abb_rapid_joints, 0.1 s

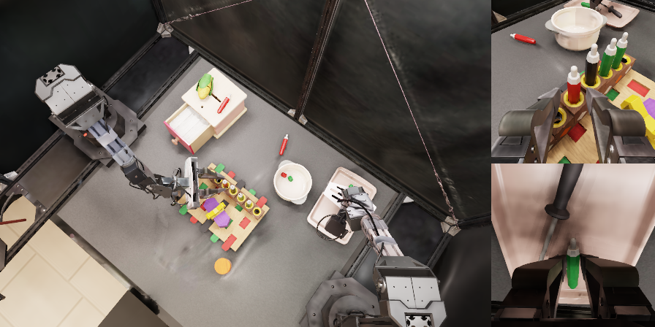R joints -54 7 42 -16 27 -139, 295 -284 18, 25 3 -97, -13 99 0, 13. L joints -10 15 44 105 47 37, 83 41 77, 59 -63 -50, -73 -69 0, 29. Camera -63 -174 1107, 22 18 -96, 61 -79 -1
T_ROB_R: MoveAbsJ [-53.5,7.2,41.8,-15.6,27.4,-138.9], vmax, fine, tool0;
T_ROB_R: g_MoveTo 13.2;
T_ROB_L: MoveAbsJ [-10.4,14.9,43.5,104.7,47.5,36.7], vmax, fine, tool0;
T_ROB_L: g_MoveTo 29.0;

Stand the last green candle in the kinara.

T_ROB_R: MoveAbsJ [-53.4,4.7,40.6,-14.0,31.1,-140.6], vmax, fine, tool0;
T_ROB_R: g_MoveTo 0.0;
T_ROB_L: MoveAbsJ [-11.7,11.5,44.3,101.4,47.8,40.3], vmax, fine, tool0;
T_ROB_L: g_MoveTo 30.2;
